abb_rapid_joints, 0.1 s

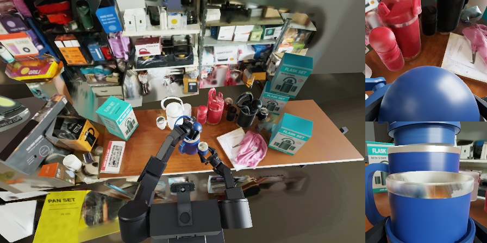R joints -11 14 7 -65 -5 38 -32, 492 -154 125, 76 61 23, 63 -78 -1, 75. L joints 45 2 -34 75 30 -15 -57, 569 -107 294, 52 -66 -54, -79 -61 -2, 80. Camera -149 -5 1415, 57 -1 -82, -7 -100 -3
T_ROB_R: MoveAbsJ [-11.4,14.5,6.7,-64.5,-4.7,37.5,-32.1], vmax, fine, tool0;
T_ROB_R: g_MoveTo 75.5;
T_ROB_L: MoveAbsJ [45.0,1.7,-33.7,75.2,29.6,-15.2,-56.8], vmax, fine, tool0;
T_ROB_L: g_MoveTo 79.9;

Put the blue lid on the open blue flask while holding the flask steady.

T_ROB_R: g_MoveTo 55.1;
T_ROB_L: MoveAbsJ [44.0,1.4,-34.4,74.2,29.5,-15.4,-56.7], vmax, fine, tool0;
T_ROB_L: g_MoveTo 59.7;
